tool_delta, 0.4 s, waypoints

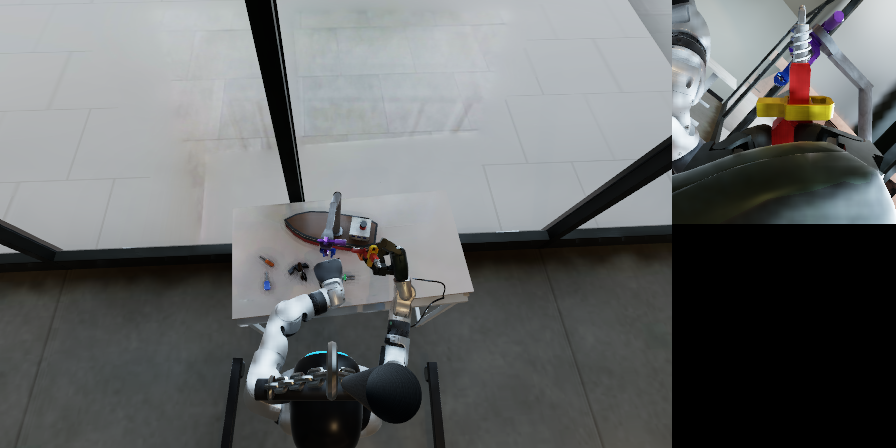R 94 857 310, -97 -25 6, 22 -68 71, 16, tips -28 74 131, -23 91 128, -57 44 58. L 23 1064 301, 38 93 3, -6 -1 100, 9, tips 20 71 119, 21 83 123, 50 34 46. Camera 1100, 1 91 42, 100 -1 0

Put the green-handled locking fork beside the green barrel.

R500499500500500500484t500500500i500501500 L498511513497501501491t500500500i500500500
